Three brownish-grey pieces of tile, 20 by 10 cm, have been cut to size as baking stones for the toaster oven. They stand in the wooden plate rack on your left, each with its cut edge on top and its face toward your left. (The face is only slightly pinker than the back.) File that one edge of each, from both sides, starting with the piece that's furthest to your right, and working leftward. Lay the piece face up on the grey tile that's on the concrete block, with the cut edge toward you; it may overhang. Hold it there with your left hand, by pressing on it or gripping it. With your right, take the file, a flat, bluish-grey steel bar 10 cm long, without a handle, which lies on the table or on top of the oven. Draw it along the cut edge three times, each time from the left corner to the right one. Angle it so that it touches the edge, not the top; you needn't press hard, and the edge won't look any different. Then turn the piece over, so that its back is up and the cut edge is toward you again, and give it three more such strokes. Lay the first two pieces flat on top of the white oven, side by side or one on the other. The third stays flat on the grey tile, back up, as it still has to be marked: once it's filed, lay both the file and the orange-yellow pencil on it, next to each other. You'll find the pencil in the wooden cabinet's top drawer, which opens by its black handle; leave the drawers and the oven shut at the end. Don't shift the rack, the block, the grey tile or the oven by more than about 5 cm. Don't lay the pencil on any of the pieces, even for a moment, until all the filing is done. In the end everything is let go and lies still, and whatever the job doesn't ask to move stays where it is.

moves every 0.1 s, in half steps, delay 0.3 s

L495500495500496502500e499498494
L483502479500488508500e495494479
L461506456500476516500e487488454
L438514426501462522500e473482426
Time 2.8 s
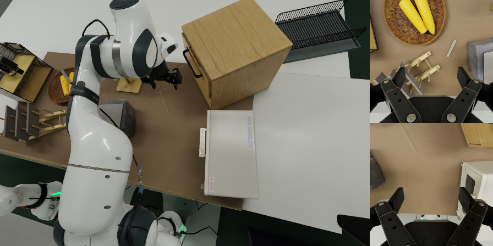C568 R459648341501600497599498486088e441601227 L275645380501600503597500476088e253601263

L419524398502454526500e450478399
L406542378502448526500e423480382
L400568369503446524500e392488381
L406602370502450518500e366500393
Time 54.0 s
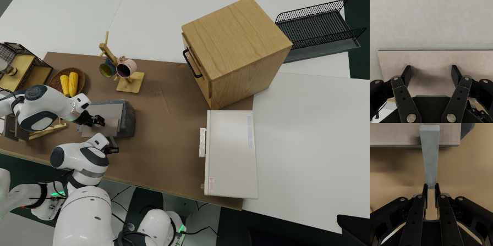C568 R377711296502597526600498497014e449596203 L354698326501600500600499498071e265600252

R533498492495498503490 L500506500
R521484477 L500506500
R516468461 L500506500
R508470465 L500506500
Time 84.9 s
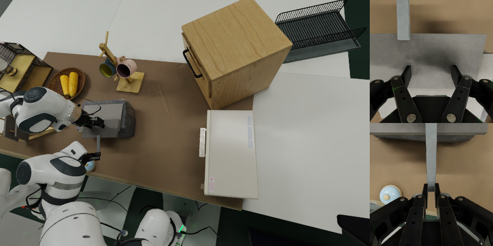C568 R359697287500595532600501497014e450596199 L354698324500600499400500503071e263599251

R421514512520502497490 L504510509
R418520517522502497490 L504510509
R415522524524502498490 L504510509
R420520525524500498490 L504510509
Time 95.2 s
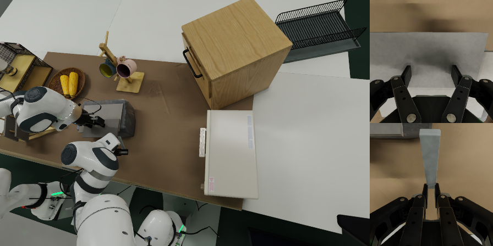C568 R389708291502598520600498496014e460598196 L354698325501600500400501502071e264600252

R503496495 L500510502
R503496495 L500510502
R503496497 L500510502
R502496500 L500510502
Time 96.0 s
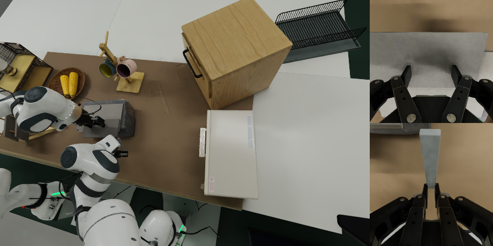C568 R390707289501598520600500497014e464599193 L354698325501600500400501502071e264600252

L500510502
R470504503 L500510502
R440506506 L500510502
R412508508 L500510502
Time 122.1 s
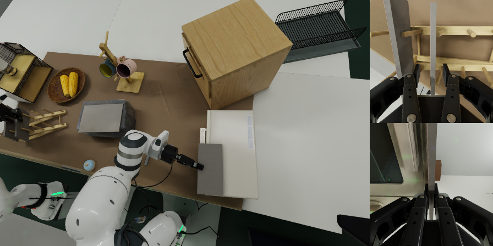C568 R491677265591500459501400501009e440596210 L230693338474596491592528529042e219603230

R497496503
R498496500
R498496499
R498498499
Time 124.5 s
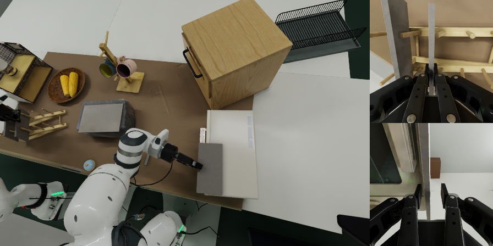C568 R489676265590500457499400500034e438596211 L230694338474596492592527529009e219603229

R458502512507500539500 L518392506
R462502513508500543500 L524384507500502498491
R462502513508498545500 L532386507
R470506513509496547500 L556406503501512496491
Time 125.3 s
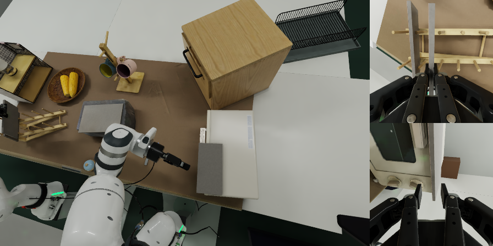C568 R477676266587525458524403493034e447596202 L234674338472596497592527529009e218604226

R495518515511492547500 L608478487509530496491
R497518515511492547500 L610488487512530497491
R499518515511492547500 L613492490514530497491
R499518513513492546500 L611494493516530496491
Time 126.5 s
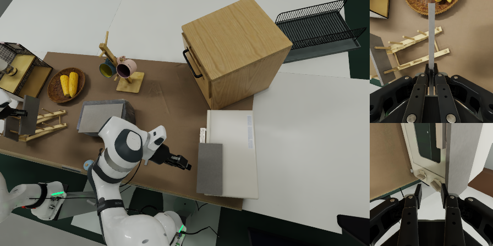C568 R475678266560574470574434485034e474606178 L277666334474592529596529494009e215606225

R495512515517488539500 L579504496518528508491
R497510515520488543500 L585506493519530510491
R495510515521488546500 L591508493521534512491
R495508515524486552500 L599512491524538515491
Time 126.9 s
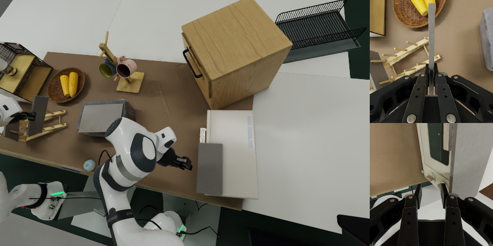C568 R476679266545586476586451485034e481613171 L289666333475587542592535482009e215605226

R498506517527486553500 L604516488525540519491
R498504517531484554500 L604520486525540521491
R498500517532484556500 L602522487526538523491
R506498515526488541500 L597522486526538523491
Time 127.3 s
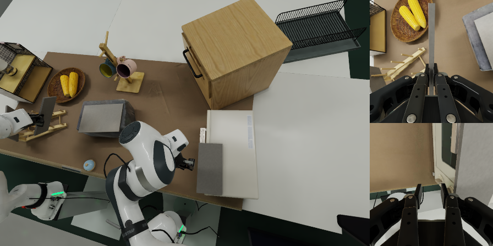C568 R476680266526595484595471486034e488623163 L300667331478580556586544472009e216605227

R516496515520494524500 L595524486526538525491
R532494515515496511500 L591524485526536525491
R549492515511498504500 L589526484526536525491
R561492515508498498500 L589526484527534527491
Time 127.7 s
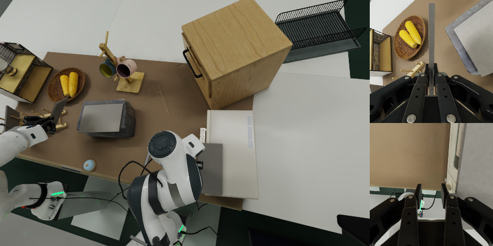C568 R476681266503600494599496490034e494635155 L313669328481568571573558464009e220603228

R569490515507500496500 L588528482527532529491
R565490516507500494500 L586530482528530531491
R559488515507500494500 L588530482528528532491
R548488513507500494500 L586532480529524534491
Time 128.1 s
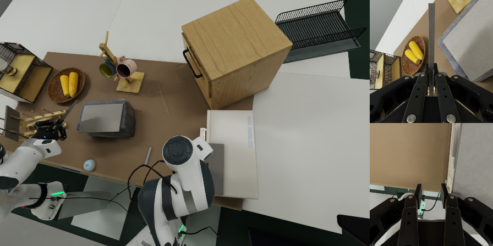C568 R480682265498600497600502491034e495640153 L324672325487553584558572463009e226601229

R540488513506500492500e478474493 L582530481529522534491
R506496517504502493500e476470495 L574524483528516532491
R476504522504504493500 L567520487525512529491
R446512525504506493500 L564514491525510527491
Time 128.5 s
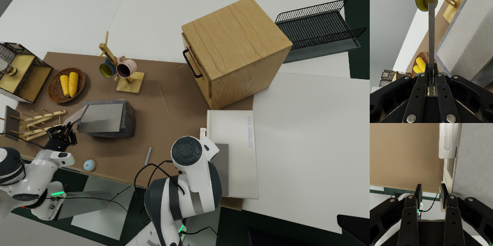C568 R484682265497600498600503491034e495641152 L335676322494538592541585467009e235599231

R448508524504506493500 L552508496517506521491
R436508527504508493500 L552510496517504521491
R429510531504510493500 L554510494519504520491
R417512532505510495500 L558512493522506524491
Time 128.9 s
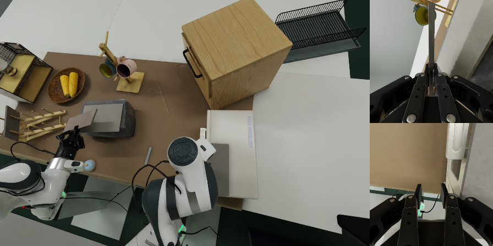C568 R480684266497600498600503491034e495640152 L342679319498525597527593476009e244598233

R435508529505510495500 L550514493517504519491
R433510530503510493500e472442519 L550522493517502521491
R429512531503510495500e471438523 L552526492519502520491
R417514534503510495500 L555530491522502524491
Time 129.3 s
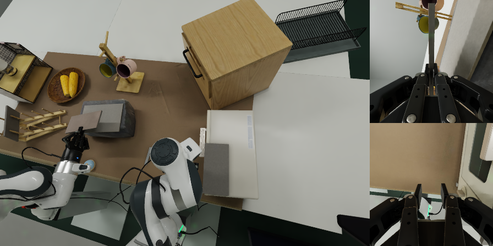C568 R469686267498600498599502489034e495639153 L347680317501516599517597484009e252597235

R437512531503508493500 L548530493517502519491
R433512530503510493500 L542548494514500515491
R427514531503510495500 L536562498511498514491
R419516533505510495500 L533570499511498514491
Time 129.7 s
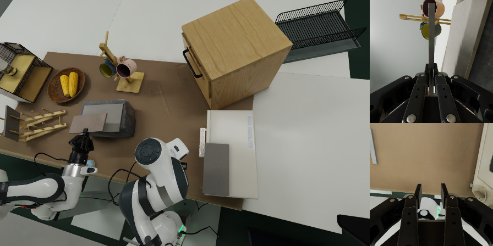C568 R457689268497600498599502486034e494635156 L352682316503508600509599492009e261598238

R433514532503508495500 L528564498509498512491
R441512530503508495500 L524550498506496509491
R449510528503508495500 L518532500506496507491
R453508529503508497500 L517518502505496505491
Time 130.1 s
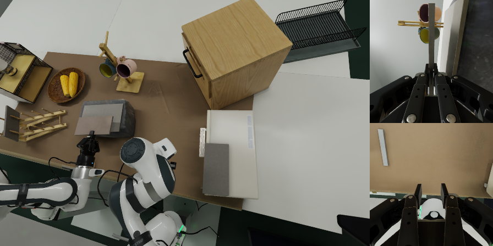C568 R447692270498600498599502484034e494631160 L355690315505503600503600497009e270600241

R457506528505508497500 L513510501505496503491
R463506527505506497500 L511508502503496503491
R469504526505506497500 L511508502503496505491
R473504525503506497500 L509510502503496505491
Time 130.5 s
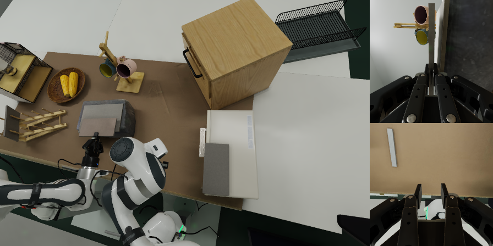C568 R439694271498600498598501482034e494627165 L357695315505502600502600498009e276602242

R475502524503506497500 L509510502503496505491
R475502526503506497500 L509512502503496505491
R475502526503506497500 L509512502503496505491
R479502525505504497500 L509510502503496505491
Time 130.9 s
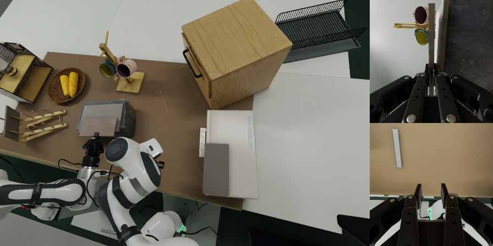C568 R435695271499600498598501481034e493625167 L357695315505502600502600498009e277602243

R485500524505504497500 L509508502503496503491
R489500523505504497500 L509506502503496503491
R491498523503504497500 L509506502503496505491
R491498523504504499500 L509506502503496505491
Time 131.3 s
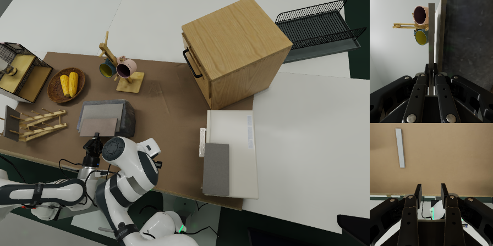C568 R433695272499600498598501480034e493624169 L357696315505502600502600498009e277602243

R491498523504504499500 L508506500503496505491
R496498519 L506506501503496503491
R501498514 L502504501
R504496509
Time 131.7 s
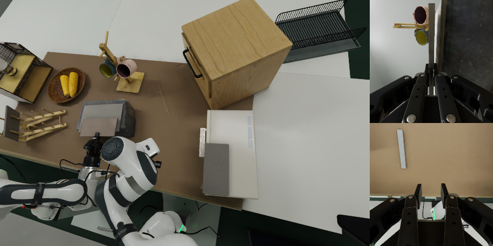C568 R432695272499600499598501480034e492623169 L357696315505501600502600499009e278603243

R508496506 L497500503
R507496503 L494496501
R506498501 L494496499
L496496499
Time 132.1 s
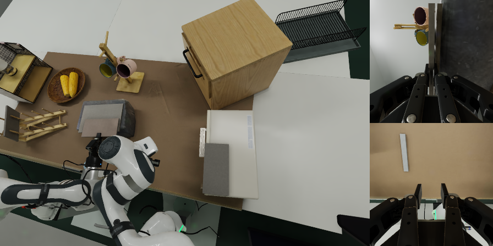C568 R431696274500600500598500479034e490620170 L359697315504500600501600500009e281604244

L495498497
L496496499
L496496499
L496496499
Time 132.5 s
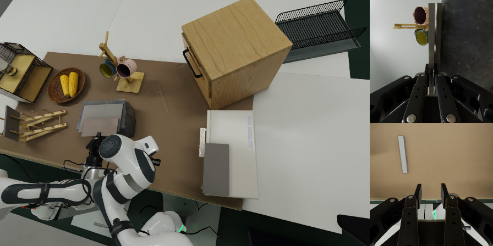C568 R432695275500600500597500477034e489620170 L358697315504500600501600500009e281604244

L498496499
L498496500
hold
hold
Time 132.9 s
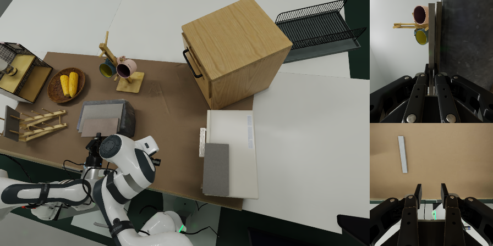C568 R432695275500600500597500478034e489620170 L358697315503500600501600500009e281604244

hold
hold
hold
R499502496
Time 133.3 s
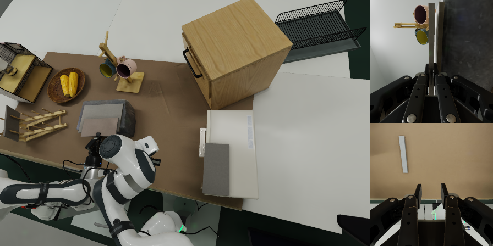C568 R432695275500600500598500478034e489620170 L358696315503500600501600500009e281604243

R499502496
R499502496
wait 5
R478520503
R456540506500502498500
R443552509
R429562514500506498500
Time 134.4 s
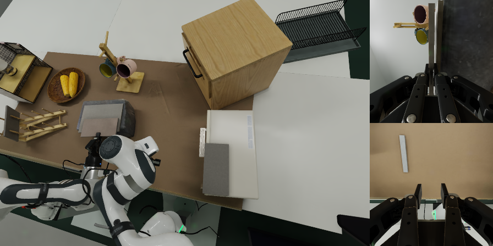C568 R431695274500600500598500479034e489620170 L358697315503500600500600500009e281604243

R424568518500506498500
R428566519500508498500
R437574519499508496500
R443578519499508496500
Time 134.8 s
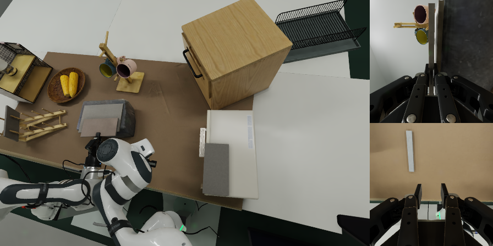C568 R424701274499600500598501479034e488618173 L358697315503500600501600500009e281604243

R451578518499506496500
R465574516499506496500
R479566517501504496500
R489558515
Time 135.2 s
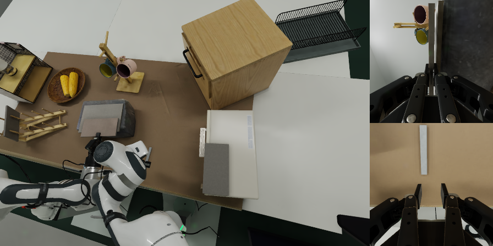C568 R415711275498600500597502477034e484611182 L358697315503500600501600500009e280604243

R495548515
R497540513
R497534513
R497530513
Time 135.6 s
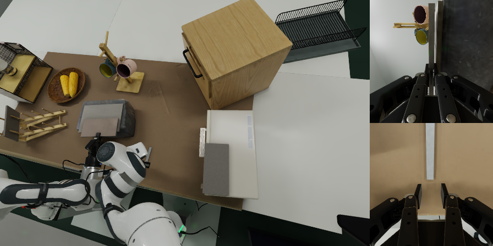C568 R412720275499600498597501476034e479607188 L358697315503500600501600500009e280604243

R495526513
R495526513
R497526513
R496524511
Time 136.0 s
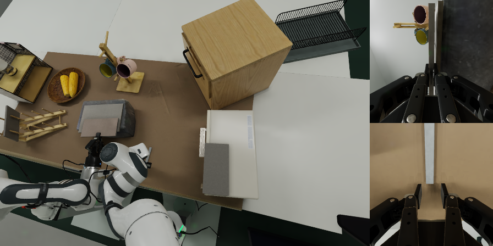C568 R412724275499600498597501476034e476605190 L358697315503500600501600500009e280604243

R496518511
R496512511e497498523
R496510511e501498520
R494508512
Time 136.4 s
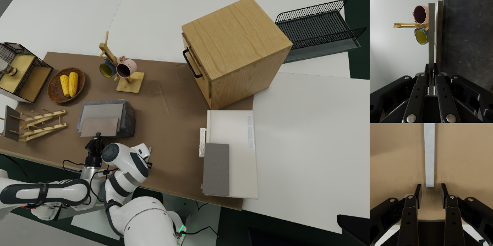C568 R412727275499600498597501476034e475604192 L358697315503500600501600500009e280604243

R494506512
R496504511
R498502509
R501502506
